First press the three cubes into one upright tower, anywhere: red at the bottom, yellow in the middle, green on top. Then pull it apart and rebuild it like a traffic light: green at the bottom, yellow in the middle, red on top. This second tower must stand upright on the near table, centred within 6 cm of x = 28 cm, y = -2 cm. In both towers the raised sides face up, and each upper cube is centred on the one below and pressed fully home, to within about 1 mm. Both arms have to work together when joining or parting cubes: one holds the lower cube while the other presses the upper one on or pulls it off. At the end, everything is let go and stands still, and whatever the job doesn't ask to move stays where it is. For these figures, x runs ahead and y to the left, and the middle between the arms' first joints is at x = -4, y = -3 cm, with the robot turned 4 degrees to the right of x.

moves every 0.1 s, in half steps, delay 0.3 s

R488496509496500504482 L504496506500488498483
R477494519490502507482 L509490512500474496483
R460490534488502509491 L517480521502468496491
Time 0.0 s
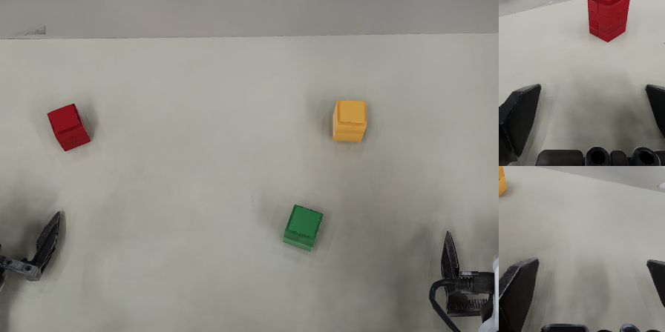C567 R558668297507534594598481500082e544649209 L436672309526533591595510469081e434649222

R446488543487502511500 L524470529502468496500
R452492535488502509500 L522472527502476498500
R450496535486502509500 L521474525502476498500
R444494539486502507500 L524472527502474498500
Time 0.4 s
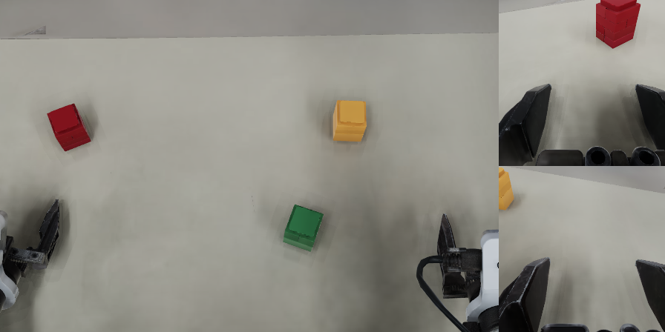C567 R553665303506538592599485500065e544650215 L438670312511533594599506486065e438652223

R448494537486500507500 L526472527502478496500
R448496535486500507500 L525474525500476498500
R444494539486502507500 L528472526500474498500
R448494537486502507500 L527474524502478498500
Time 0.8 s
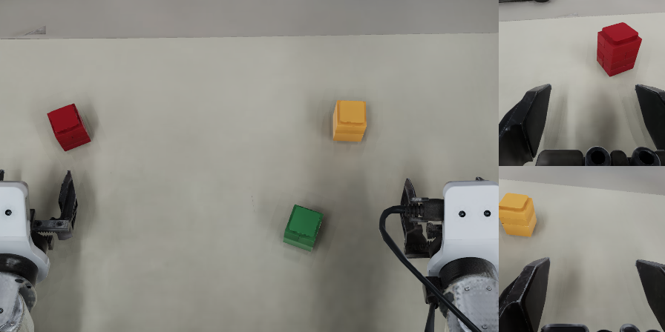C567 R543663311505543590599490500064e541652227 L442666316497532595600504502065e444654228

R456498533486500505500 L523476523502480498500
R460500528488500505500 L521478521502482500500
R462498528490500503500 L521478519502484500500
R467498524490500503500 L521484515500486500500
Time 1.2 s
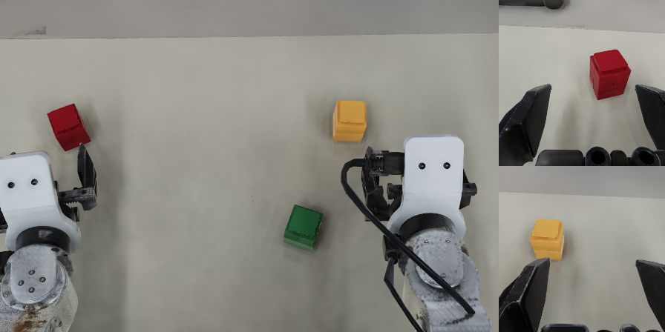C567 R535660318503548587600495499064e536651238 L445662321483533593598502517065e451655234

R475498519492500500500 L519486513500490500500
R479498515494500502500 L517486513502490500500
R483498513494500502500 L517486511502492500500
R483496513 L519486511504492498500
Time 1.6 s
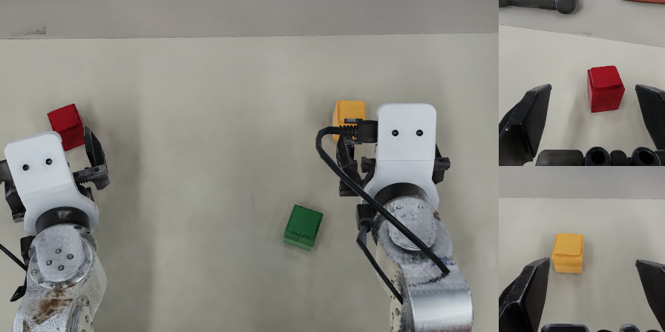C567 R529659322502553585600498499064e533649245 L446660323473533591596501528065e456655239

R483496511496498500500 L517484511504492500500
R483494511496498502500 L517484511504492500500
R483494513496500502500 L517482513504492500500
R486494509 L517484511
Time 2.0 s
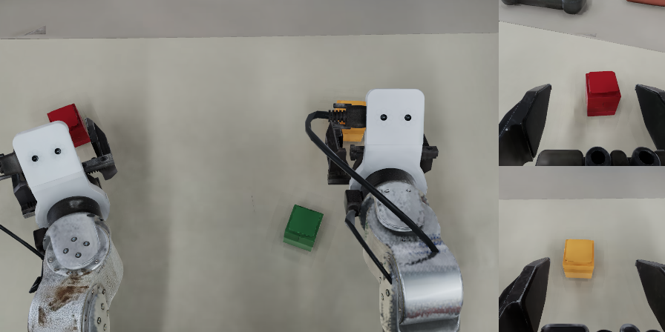C567 R526659324501555583600499499064e530648248 L447660324467534588594501535065e460655241

R490496505 L514486507
R494496502 L512486505
R492494504 L512486507
R492494504 L514486507
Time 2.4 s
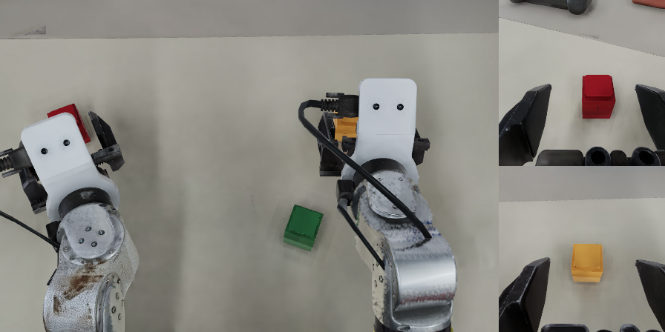C567 R525659325501557582600501498064e529647250 L448659325463534586592501539065e462654243

R492494504 L514486507
R492492504 L514484507
R492492504 L514484507
R494496502 L514484507
